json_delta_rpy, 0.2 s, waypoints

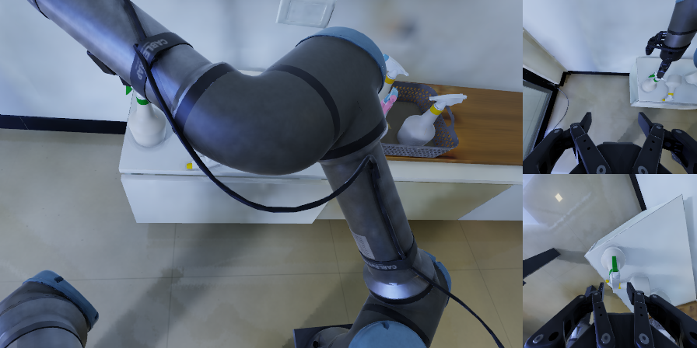R 592 112 206, -16 -25 -95, 84 -54 0, 48. L 372 371 418, 48 2 -88, 3 -100 -1, 88. Camera 10 -20 734, 52 -20 -83, -10 -98 17

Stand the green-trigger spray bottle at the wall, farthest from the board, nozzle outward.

{"right": {"position": {"x": 0.1, "y": 0.1, "z": -8.7}, "rotation": {"roll": 0.0, "pitch": 0.0, "yaw": 0.4}}}
